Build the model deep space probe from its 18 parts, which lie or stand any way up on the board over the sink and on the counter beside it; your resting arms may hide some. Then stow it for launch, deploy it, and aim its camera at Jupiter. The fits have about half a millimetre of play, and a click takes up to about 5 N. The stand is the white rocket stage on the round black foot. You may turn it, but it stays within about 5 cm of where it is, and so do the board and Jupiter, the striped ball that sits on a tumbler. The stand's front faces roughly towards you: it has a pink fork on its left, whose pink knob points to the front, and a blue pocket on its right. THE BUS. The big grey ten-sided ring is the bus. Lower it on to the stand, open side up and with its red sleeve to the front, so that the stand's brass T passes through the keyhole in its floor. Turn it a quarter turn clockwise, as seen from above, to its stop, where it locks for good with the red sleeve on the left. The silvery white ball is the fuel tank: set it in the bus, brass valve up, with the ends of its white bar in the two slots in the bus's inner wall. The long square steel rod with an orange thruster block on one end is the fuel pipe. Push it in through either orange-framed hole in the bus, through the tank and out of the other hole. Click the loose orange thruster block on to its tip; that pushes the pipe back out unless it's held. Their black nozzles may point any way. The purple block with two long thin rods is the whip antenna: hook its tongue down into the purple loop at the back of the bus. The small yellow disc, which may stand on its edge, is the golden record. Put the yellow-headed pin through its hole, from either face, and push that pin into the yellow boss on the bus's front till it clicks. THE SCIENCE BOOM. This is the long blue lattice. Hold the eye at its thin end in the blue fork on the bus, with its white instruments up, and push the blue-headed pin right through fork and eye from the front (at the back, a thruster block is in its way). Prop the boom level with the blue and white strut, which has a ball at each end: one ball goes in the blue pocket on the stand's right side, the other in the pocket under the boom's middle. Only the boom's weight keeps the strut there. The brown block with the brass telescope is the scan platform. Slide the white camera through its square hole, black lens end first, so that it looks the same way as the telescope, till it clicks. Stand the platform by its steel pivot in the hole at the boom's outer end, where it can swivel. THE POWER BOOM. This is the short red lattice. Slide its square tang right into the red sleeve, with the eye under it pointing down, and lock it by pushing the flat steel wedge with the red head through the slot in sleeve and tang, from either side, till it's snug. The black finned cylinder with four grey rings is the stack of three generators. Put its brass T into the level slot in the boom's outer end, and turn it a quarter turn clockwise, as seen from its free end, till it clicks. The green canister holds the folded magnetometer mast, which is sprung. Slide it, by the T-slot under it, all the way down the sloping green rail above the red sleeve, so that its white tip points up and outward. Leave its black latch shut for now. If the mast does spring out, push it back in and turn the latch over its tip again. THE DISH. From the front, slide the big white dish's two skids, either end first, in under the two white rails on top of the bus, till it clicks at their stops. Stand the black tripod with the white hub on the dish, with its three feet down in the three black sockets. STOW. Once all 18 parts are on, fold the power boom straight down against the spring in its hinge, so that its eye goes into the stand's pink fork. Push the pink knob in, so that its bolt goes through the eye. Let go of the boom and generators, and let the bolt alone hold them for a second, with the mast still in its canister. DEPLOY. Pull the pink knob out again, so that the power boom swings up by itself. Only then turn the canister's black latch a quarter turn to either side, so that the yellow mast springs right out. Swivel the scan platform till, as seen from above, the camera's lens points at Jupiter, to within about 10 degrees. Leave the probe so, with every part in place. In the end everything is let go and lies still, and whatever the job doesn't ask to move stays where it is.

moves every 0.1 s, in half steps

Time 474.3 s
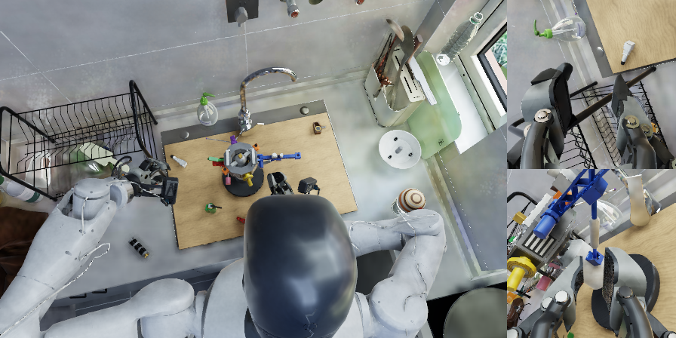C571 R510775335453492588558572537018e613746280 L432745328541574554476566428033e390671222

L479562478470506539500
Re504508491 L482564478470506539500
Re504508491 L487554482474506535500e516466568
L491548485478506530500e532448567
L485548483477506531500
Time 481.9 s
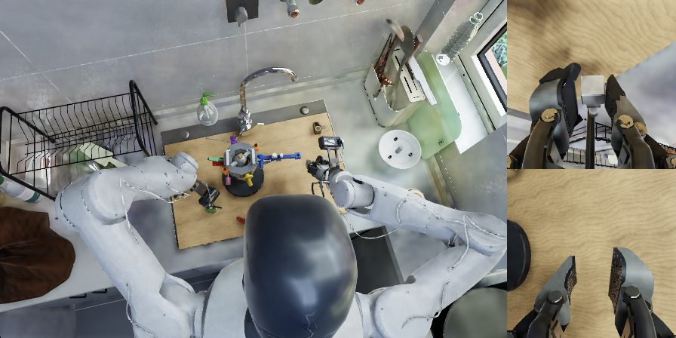C571 R547789350466569564593536511031e631716273 L435798329487599510444501417021e421670287

R538502568478496471500
R538506573477496470500
R538506577478496469500
R528502576479496470500
R519500573479496473500
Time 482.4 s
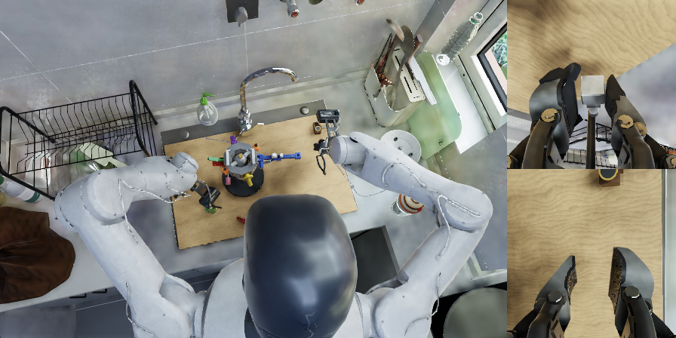C571 R556792366485589544599513508031e617706287 L435798329487599510444501417021e420670287

R510496569481494474500
R505494565483496476500
R495492560485496479500e405502547
R490492556487496480500e403512541
R488498531494498490500
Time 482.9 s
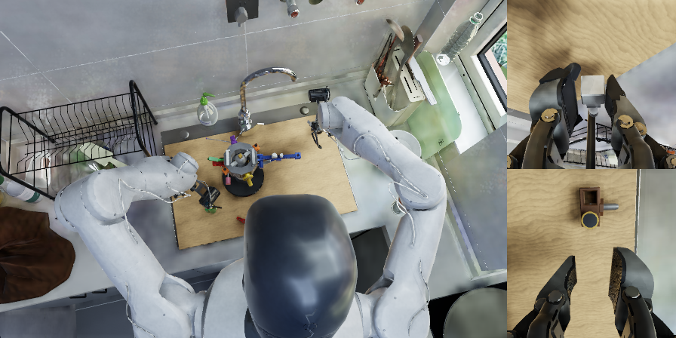C571 R558791380501596529599496511031e596704299 L435798329487599510444501417021e420670287

R490500511
hold
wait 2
R501526509497498499500
R502552515
R501562513497498499500
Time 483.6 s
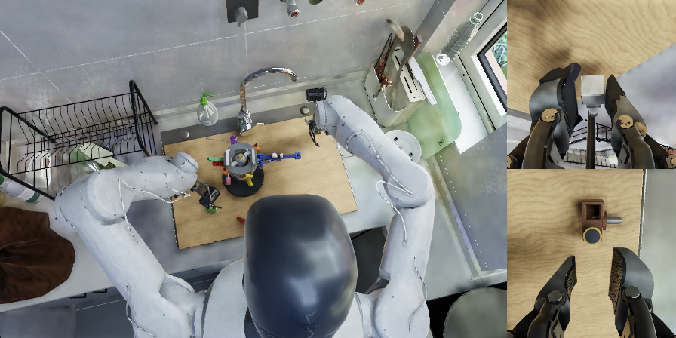C571 R557797382501596528599496512031e591708301 L435798329487599510444501417021e420670287

R500556512
R499538510
R499526506
R498512504
R498504501
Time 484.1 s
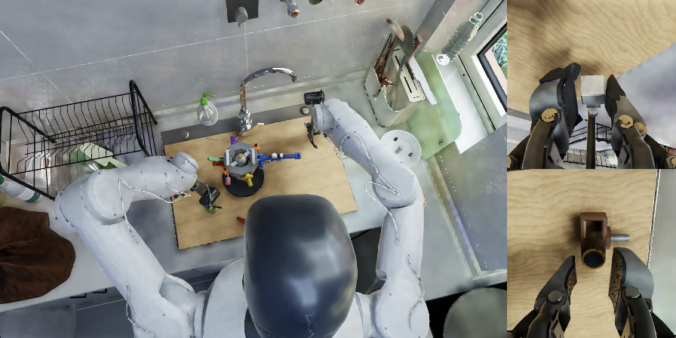C571 R557804384501596528599496512031e587714302 L435798329487599510444501417021e420670287

R501500502
hold
R501500502500500500469
R501500502500500500469
R498500501500498500481
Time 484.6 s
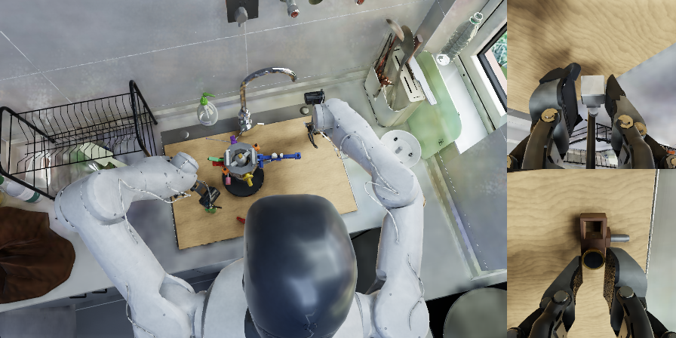C571 R557804384501596528599496512020e586714302 L435798329487599510444501417021e420670287

R497500499500498500481
R499500498500500500481
hold
hold
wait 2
R500486500
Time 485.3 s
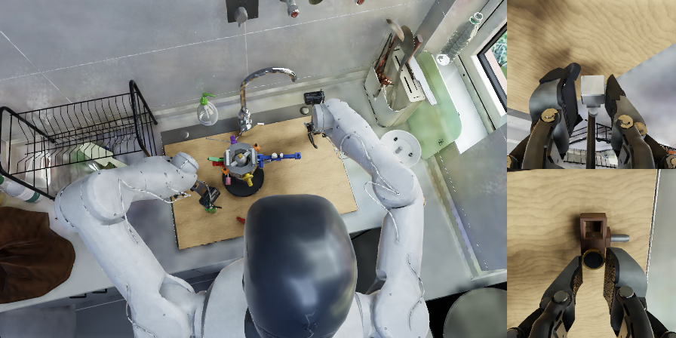C571 R557804384501596528599496513020e587713302 L435798329487599510444501417021e420670287

R500474500
R500456504
R500446504
R500462504
R499484503
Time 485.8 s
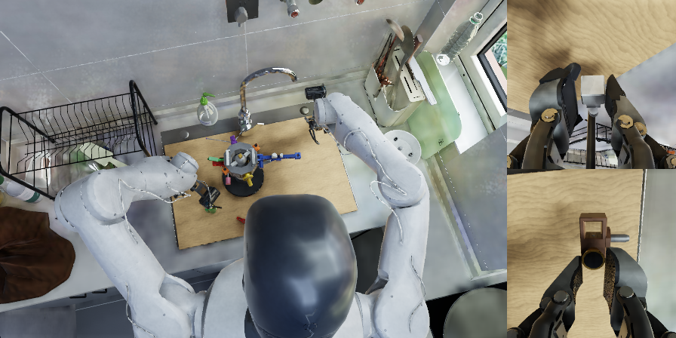C571 R557796384501596528599495513020e589709301 L435798329487599510444501417021e420670287

hold
hold
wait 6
R497490476496506512490
R494482452493510523490
R495470428492516536490 L509488492496492490490
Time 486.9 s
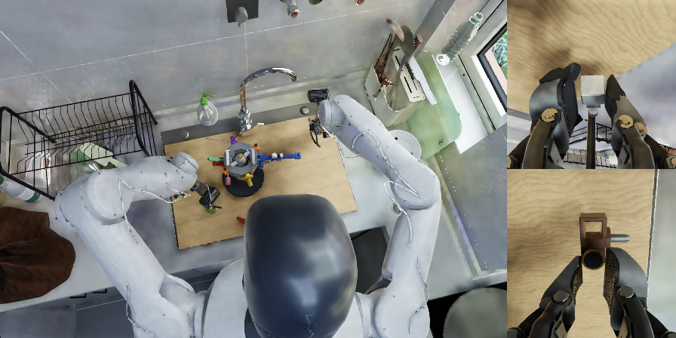C571 R555793377491597524599508507020e597707298 L435798329488599510444501417021e419670286

R491464409489520542490 L519474486492484479490
R493460401486520546490 L531458481490474469490
R493460401487522548490 L534448479488468465490
R495462400487524548490e607538411 L537444477486468462490
R493464396486522549490e597546402 L540444478486466459490
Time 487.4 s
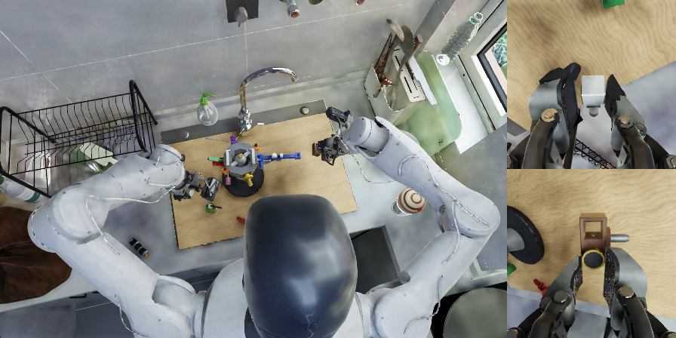C571 R551783352455587518587548485020e624710280 L444787322517599498467504406021e409668277

R493466396486522549490 L538444479488466461490
R495466397486522546490 L537444477488466461490
R492466399486522546490 L539442476485466460490
R490468400487522548490 L538442474485466460490
R480472418486522549490 L537442477486466459490e475494452
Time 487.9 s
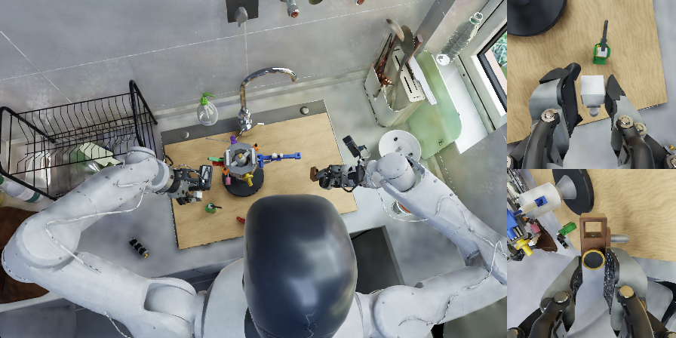C571 R546772328424562521553577463020e640716256 L455773315552585496499496400021e399668264

R470474436484522547490 L538444474486466459490e481492453
R454476460484518547490 L534444475486466462490
R443482472484516547490 L536444475485468460490
R436486481484516547490 L538442474485468460490
R432484481484516547490 L538442474485466460490
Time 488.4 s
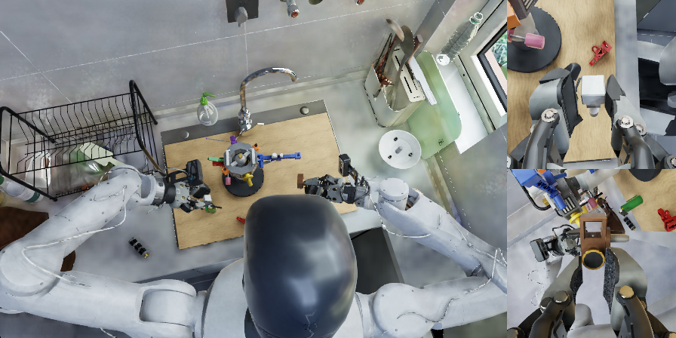C571 R533763321409526531507585448020e641720249 L465759308579561506524478405021e393668252

R430484482484514547490 L535444481485466460490
R429484480486514549490 L534446486485468460490
R426486480484514550490 L527450509485470457490
R425486478484512550490 L521454530484472456490
R425486478484512550490e460578539 L511460552484472456490
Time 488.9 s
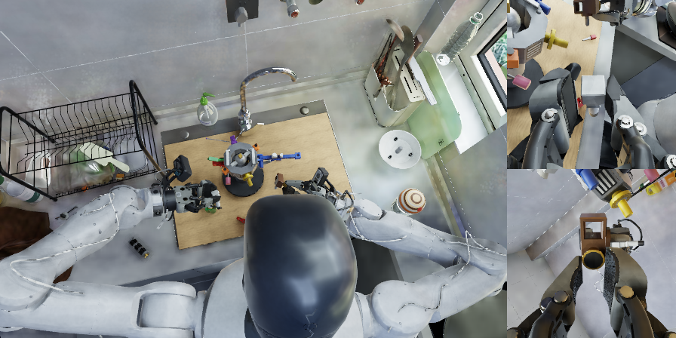C571 R517756319411488544462572442020e636731258 L473746310593529524535453419021e389672246

R426484480484514550490e449588536 L506464567487474456490
R427482481484514550490 L505466572488476458490
R425480481484512550490 L504468571486478459490
R426480482487514551490 L510480558490484469490
R426478482487514551490 L516490544493488476490
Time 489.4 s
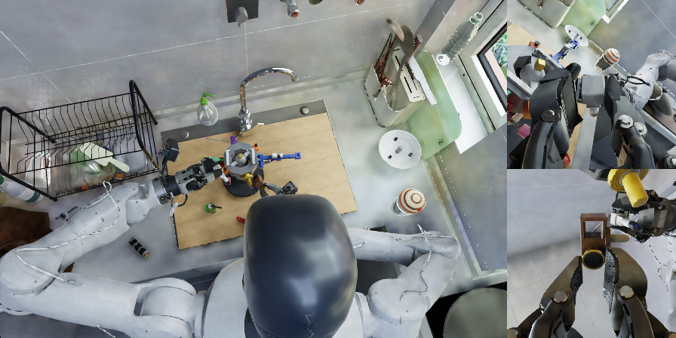C571 R501750317431458559427540444020e619753265 L476738326592501539530434431021e385686252

R436484483487510541490e406602478 L533502534494494487490
R447484486490508534490e416588460 L546514528e514514553
R475496497491506520490 L532510513e507512531
R491500496497502507490 L509504504
hold
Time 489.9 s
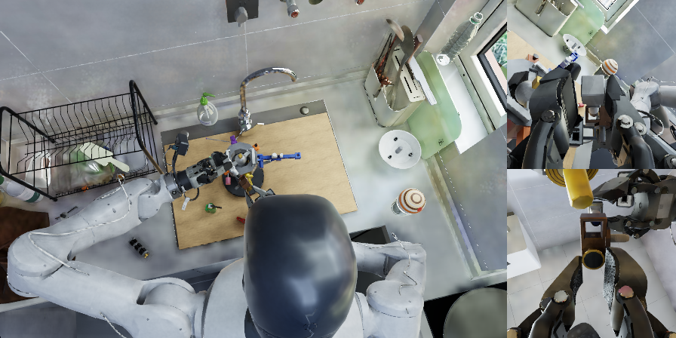C571 R493748316443450565419522446020e606767262 L482739330591498540529432432021e387689260

hold
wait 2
L503502501
L506504499
L507504496503500501490
L507504493
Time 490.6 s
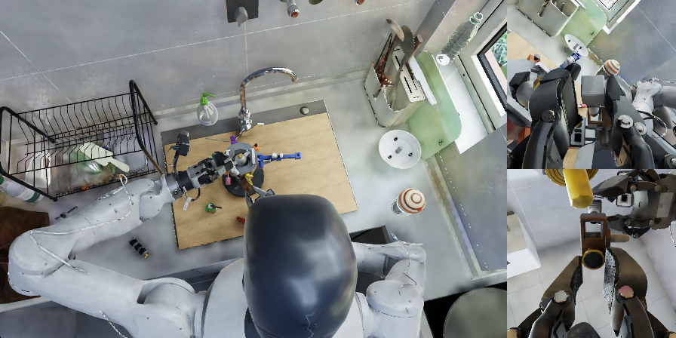C571 R493748315443450565419522446020e605767262 L483740331591498541529433432021e387689260

L507504493
L507504496
L506504494e495514496
L506504494e494514494
L504504495
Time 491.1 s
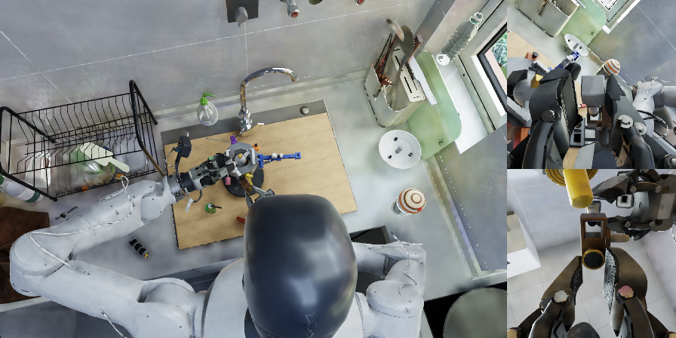C571 R493748315443450565419522446020e605767262 L484741330591498541529433432021e386691260

L506504494
L506504494
L506504494
L504504495
L506506494
